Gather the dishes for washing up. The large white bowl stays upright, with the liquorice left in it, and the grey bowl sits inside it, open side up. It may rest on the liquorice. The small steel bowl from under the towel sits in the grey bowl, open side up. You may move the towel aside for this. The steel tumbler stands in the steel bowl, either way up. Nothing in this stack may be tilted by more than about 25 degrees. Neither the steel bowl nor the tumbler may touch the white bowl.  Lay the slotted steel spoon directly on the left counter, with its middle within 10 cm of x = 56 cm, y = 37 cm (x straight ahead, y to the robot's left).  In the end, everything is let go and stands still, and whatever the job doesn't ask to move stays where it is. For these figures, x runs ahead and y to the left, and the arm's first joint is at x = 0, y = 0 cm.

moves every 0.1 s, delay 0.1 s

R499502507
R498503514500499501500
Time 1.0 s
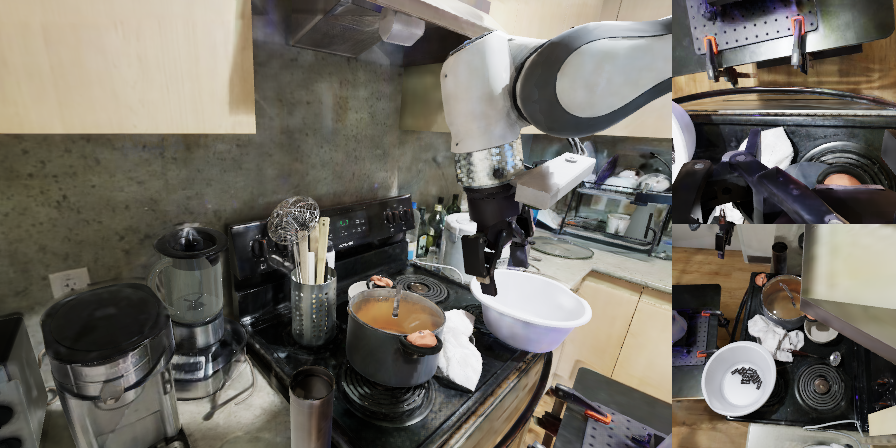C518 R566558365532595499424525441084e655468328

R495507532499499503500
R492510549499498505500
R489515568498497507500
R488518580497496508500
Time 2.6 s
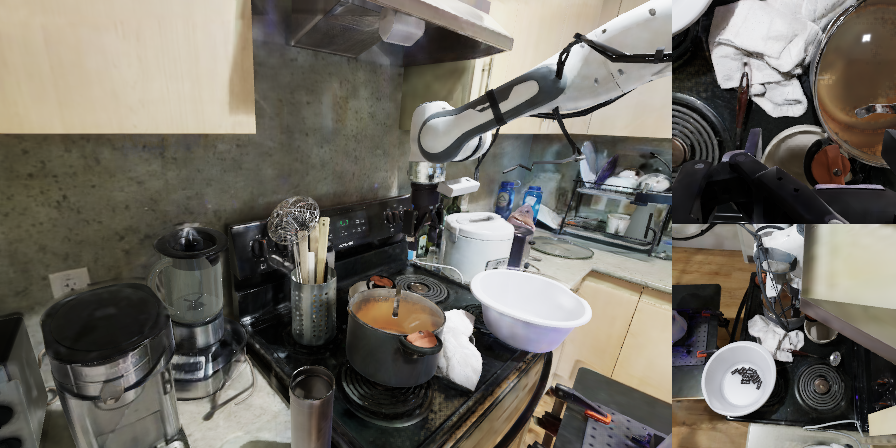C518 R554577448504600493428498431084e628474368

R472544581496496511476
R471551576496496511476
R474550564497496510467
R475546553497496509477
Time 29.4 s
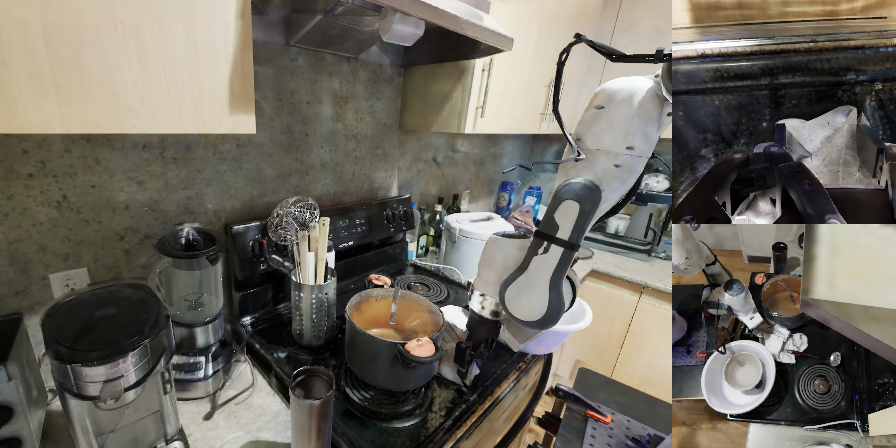C518 R579638407493600501419494441051e626476370

R506443503500496499460
R505427511501495499460
R504415517502494500490
R504405522502494500490
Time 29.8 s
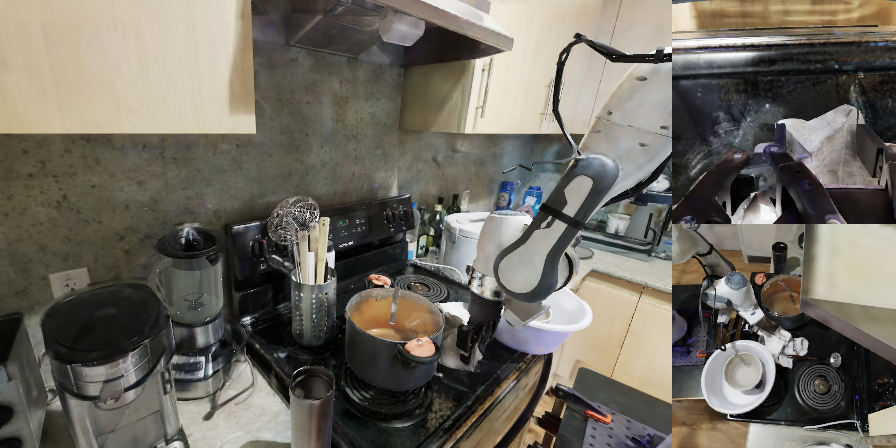C518 R580626408495600498421495439051e633471360

R502399526502493500490
R500398529502493501490
R499400531502493501490
R499409539502492500490
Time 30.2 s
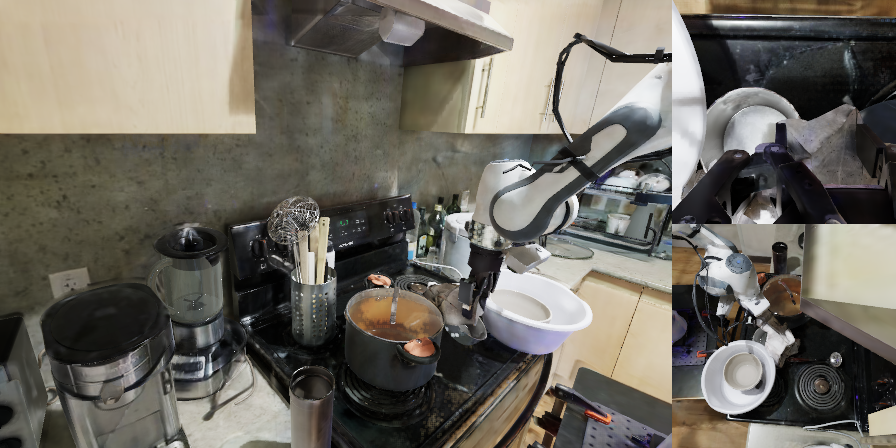C518 R579600417496600499424496436051e643467344

R501420547501492499490
R505442561500492498490
R507461573499492498490
R505478583498492498490
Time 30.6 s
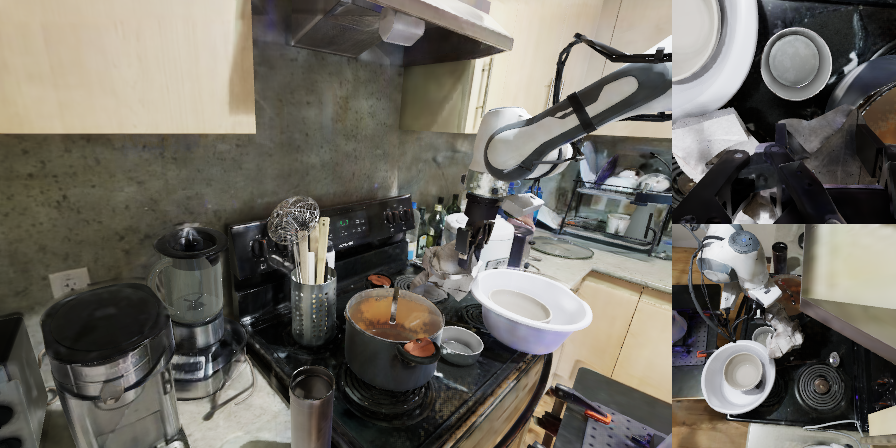C518 R579577433496600502427499432050e645467341

R503490588496492498490
R500497591496492498490
R498499592496491498490
R496502592497491498490
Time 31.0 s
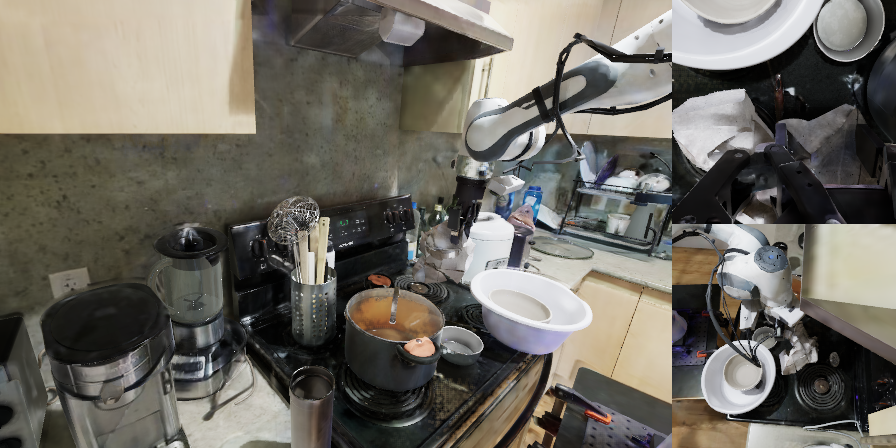C518 R581573462498600502430500428050e639471361

R495504592497491498490
R494507589497491499490
R494509587497491499490
R495516573498492500490
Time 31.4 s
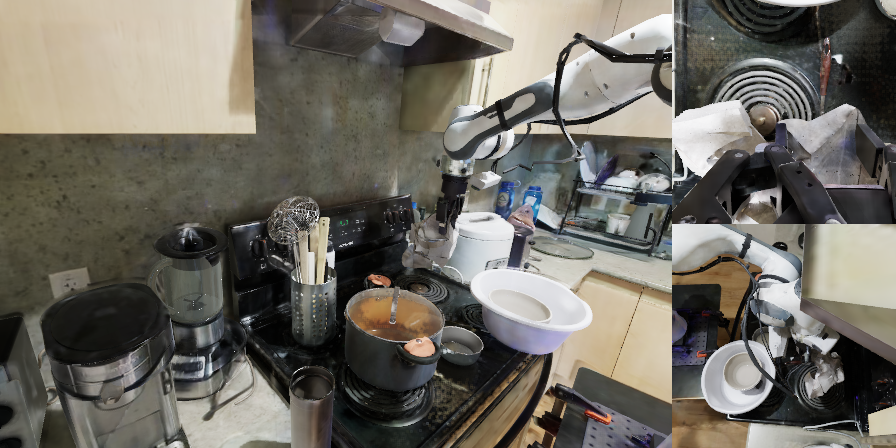C518 R581576485500600502434501425050e633478379

R495521560498492500490
R495519538498493500490
R495512523498494500490
R495501511498495501490
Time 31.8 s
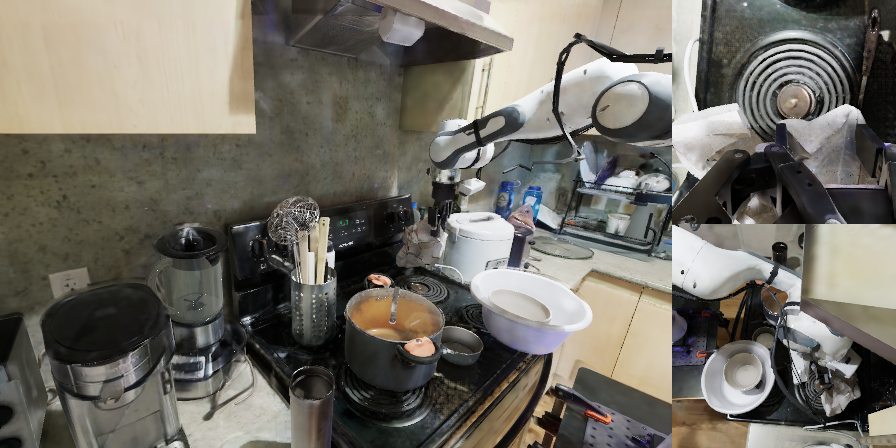C518 R581586502501600501437502422050e629490394

R496491504499496501490
R498486500499496501490
R498485497499496501490
R498486496499496501490
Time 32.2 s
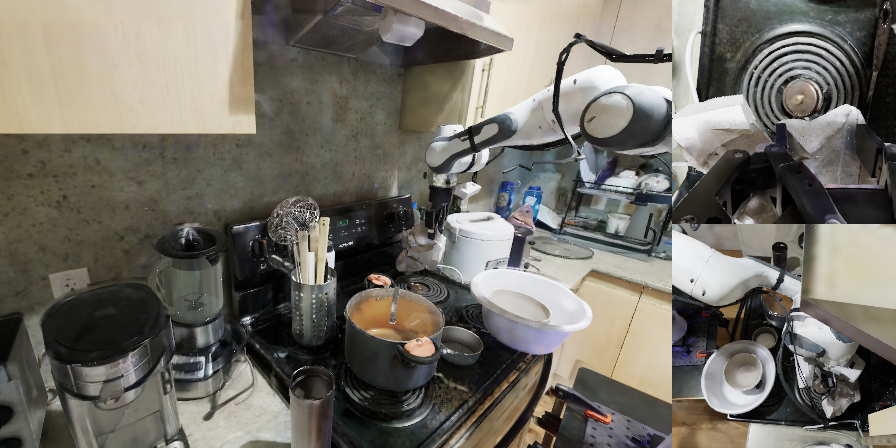C518 R580588505501600501438502422050e627493398

R499487496499496501490
R499488495498496501490
R498488495498496501490
R498488496499496501490
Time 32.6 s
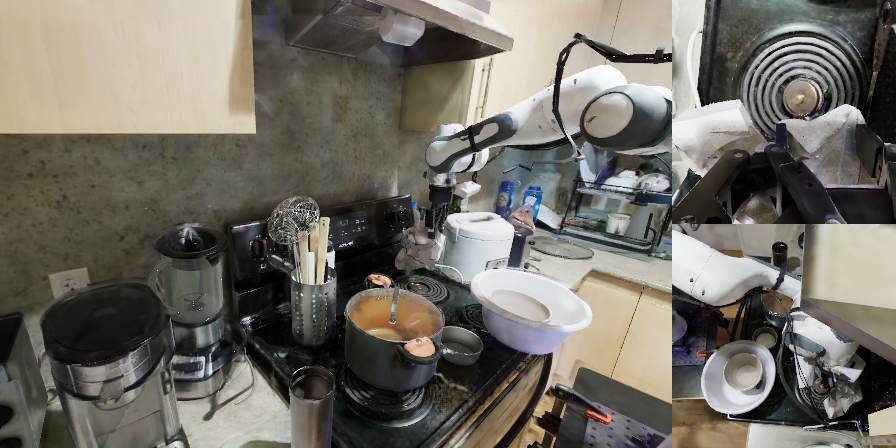C518 R580588505501600501438502422050e627493398

R498488496499496502490
R498488496499496502490
R498488496499497502490
R498488496499497502490
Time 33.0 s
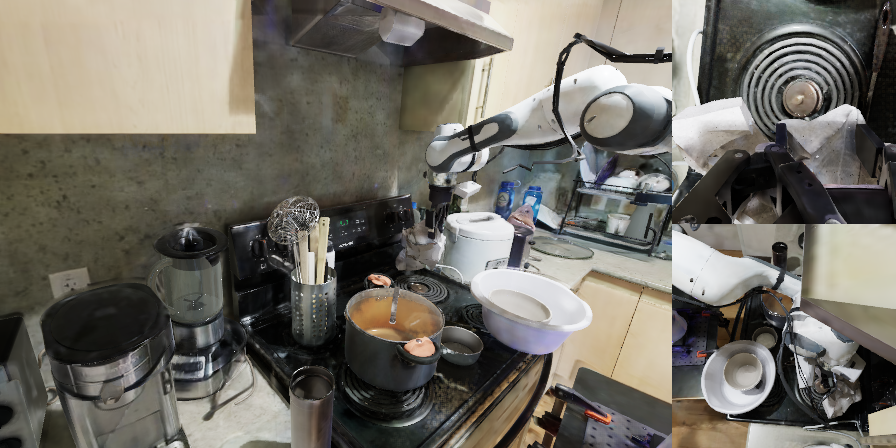C518 R580588505501600501438502422050e627493398

R498488496499497502490
R498488496499497502490
R498488496499497502490
R498489495499497502490
R498491495498498502490
R499493494
R498495495
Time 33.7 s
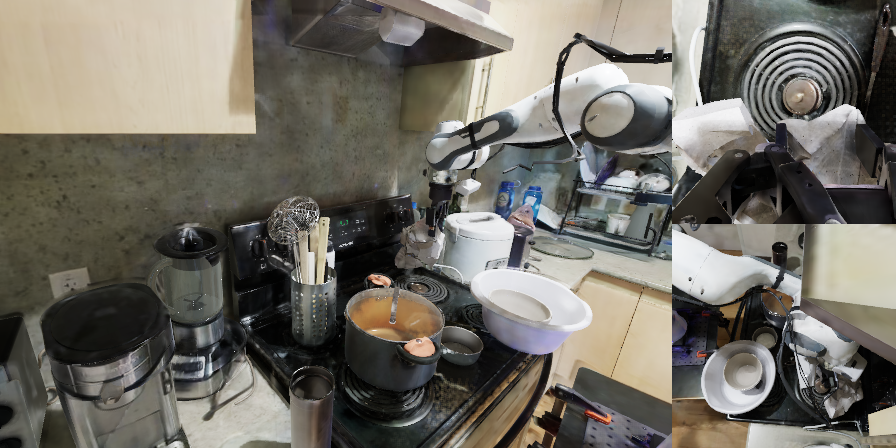C518 R580586505501600501440502420050e628493397

R498496495
R498497495
R497497495
R497497495
R497497495
R499504494
R501512493
R507529488
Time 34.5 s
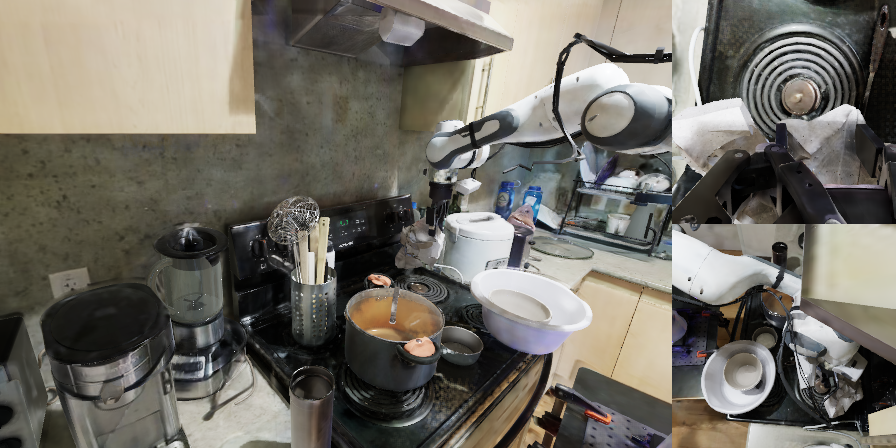C518 R580586505501600500440501420050e628493398

R512544483
R524557473
R534562463
R537561460
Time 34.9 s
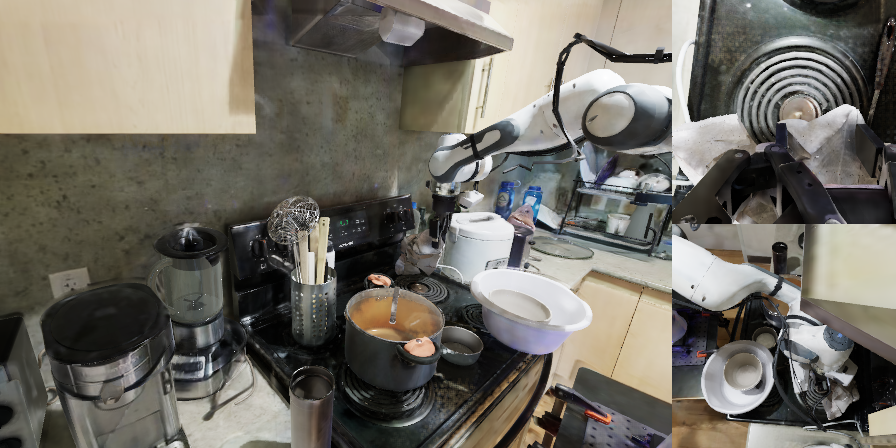C518 R585598501501600499440500420050e629493398

R536556459
R528552465
R522550470
R515546478
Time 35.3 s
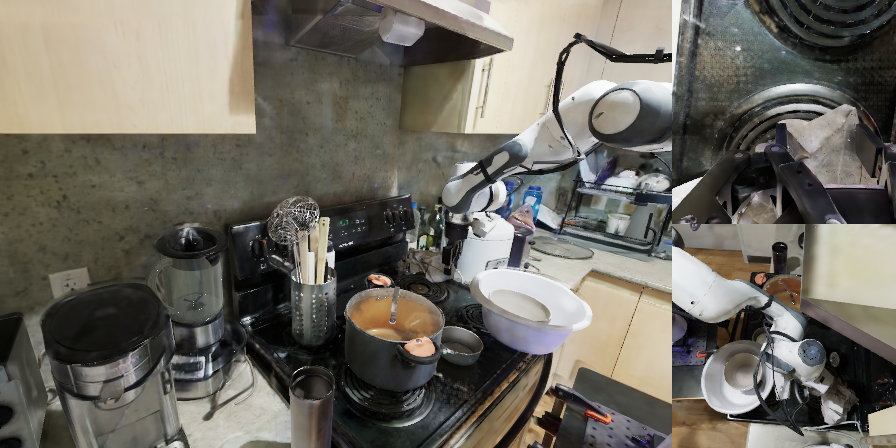C518 R594616493501600498440499420050e632492398

R510544485
R506536492
R504529496
R502519498
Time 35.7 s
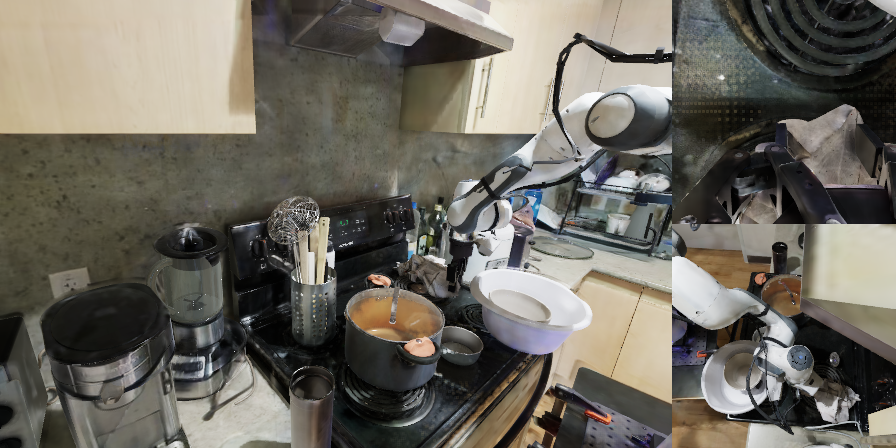C518 R597627488500600498440499420050e632493399

R502512498
R502507499
R502505499
R502505499
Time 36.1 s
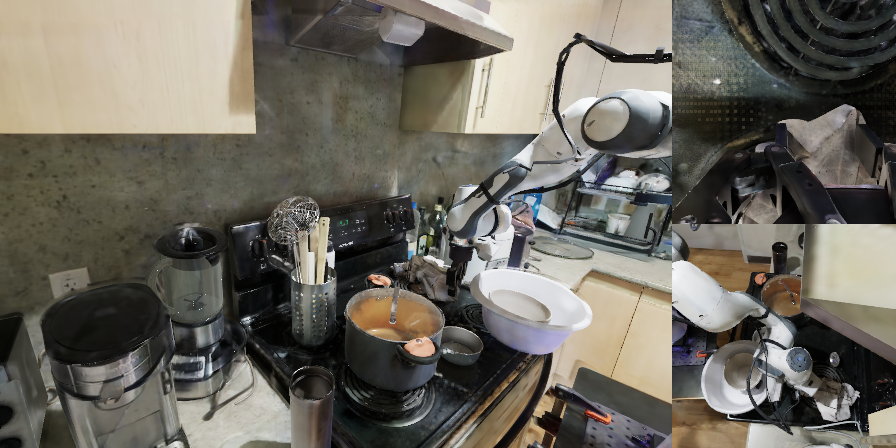C518 R597630488500600498440498420050e632495401

R502505499
R502505499
R502505498
R501504498
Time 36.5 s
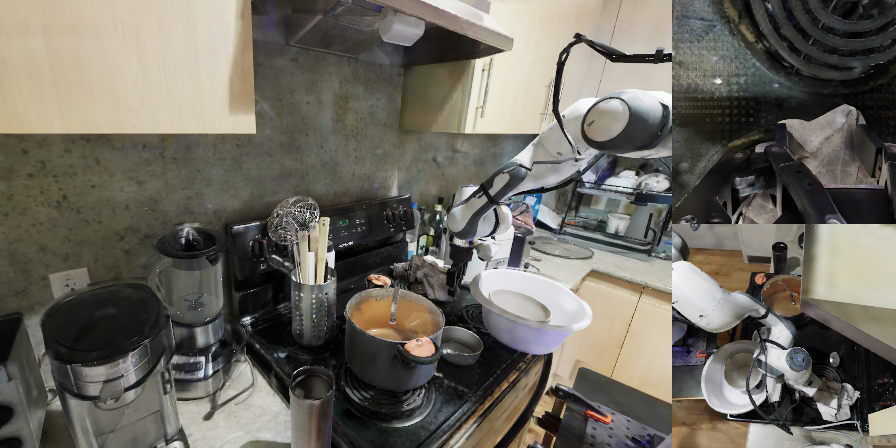C518 R597631488500600499440499420050e632495401

R501502498
hold
hold
hold
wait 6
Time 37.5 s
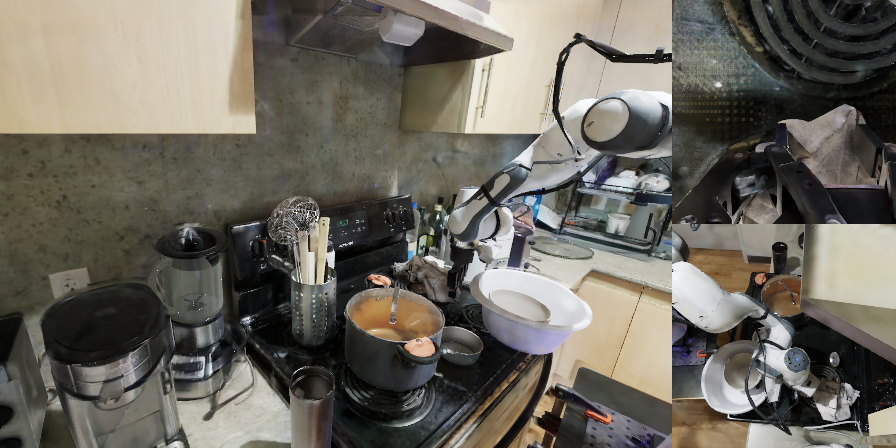C518 R598631488500600500440499420050e632495401

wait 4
R499499499500500500527
R499499499500500500527
R499499499500500500527
R500499500500500500519
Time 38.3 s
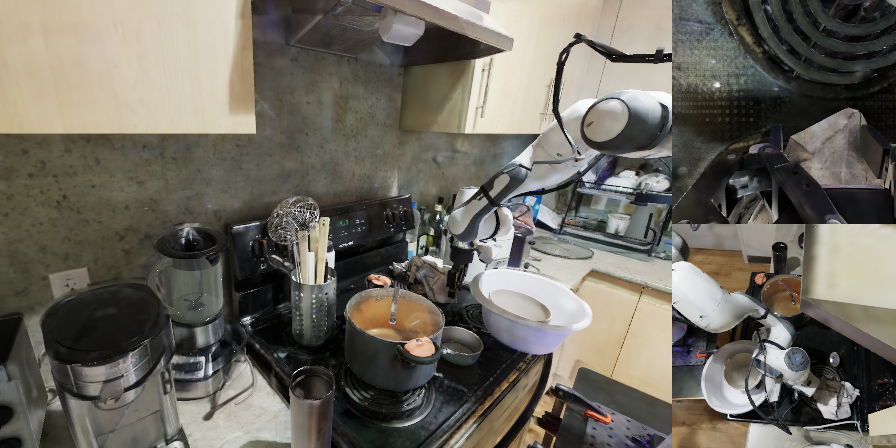C518 R598632488500600499440499420062e632495401

R500499500501500500510
hold
hold
R501498501
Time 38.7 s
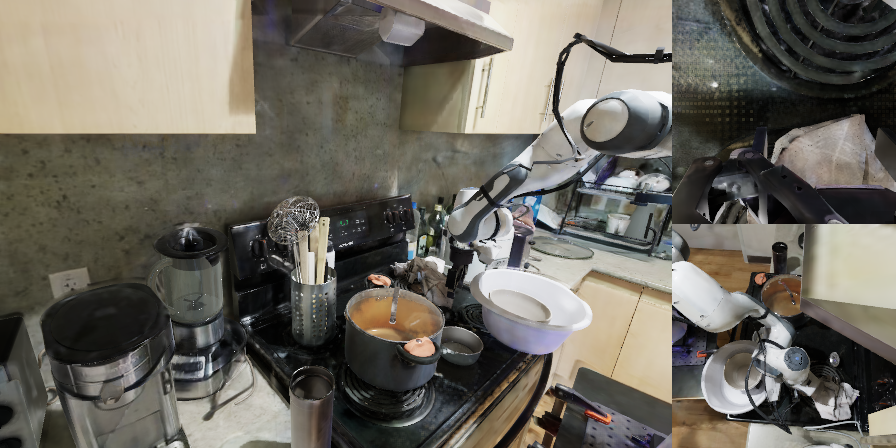C518 R597632487500600500440499420076e632495401

R501497501
R501497501
R501498501
R501498500
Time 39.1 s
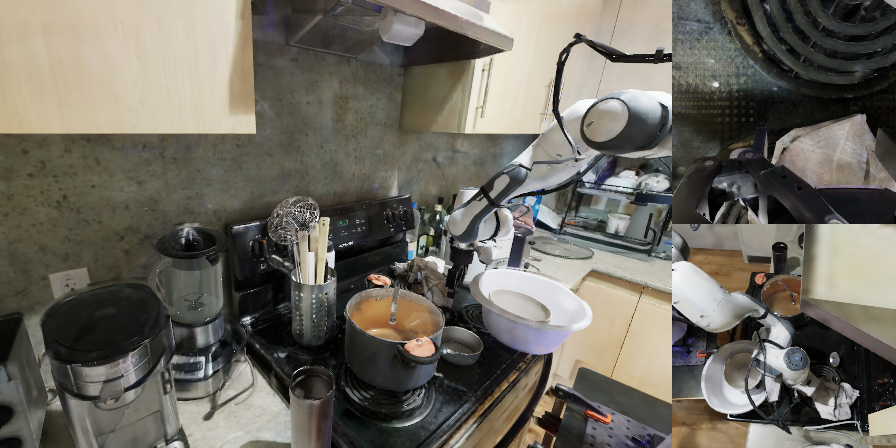C518 R598632488500600500440500420076e632494400

R500490500
R500483501
R499464501
R498449500
R495436492
R492428486
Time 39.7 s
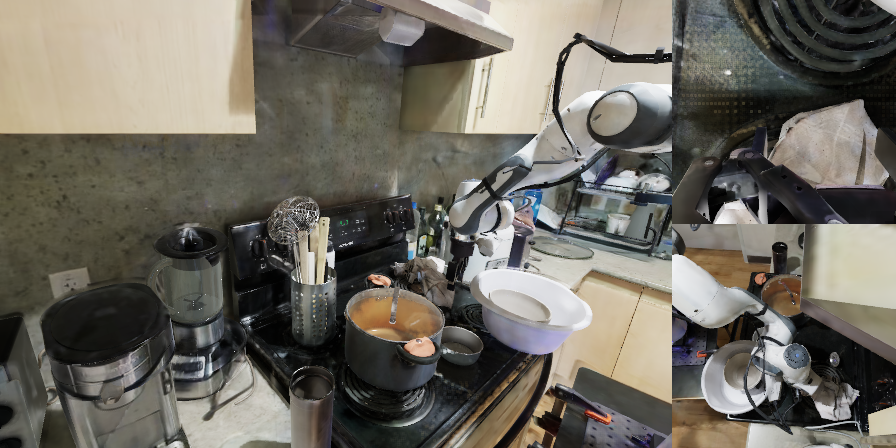C518 R597621490499600502440501420076e633490396

R483438467495488500500
R476452450492477500500
R469470431490468501500
R466482421490463501500
